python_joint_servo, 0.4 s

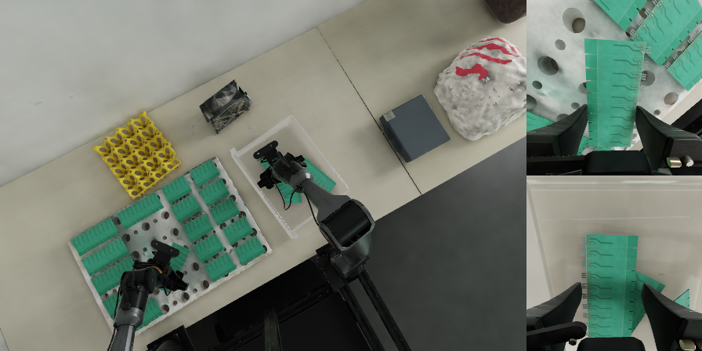R joints 9 106 -54 -2 36 6, 323 -255 31, 10 -2 -100, 6 -100 2, 76. L joints -25 90 -45 -4 52 29, 211 186 86, -5 -2 -100, -78 -62 5, 59. Camera 194 -121 1111, 13 -8 -99, -48 -88 0
right.servo_j([0.155, 1.856, -0.944, -0.028, 0.623, 0.102])
right.gripper.move(0.076)
left.servo_j([-0.431, 1.564, -0.782, -0.061, 0.904, 0.509])
left.gripper.move(0.059)

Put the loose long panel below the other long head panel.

right.gripper.move(0.077)
left.servo_j([-0.394, 1.661, -0.929, -0.034, 0.936, -0.196])
left.gripper.move(0.048)
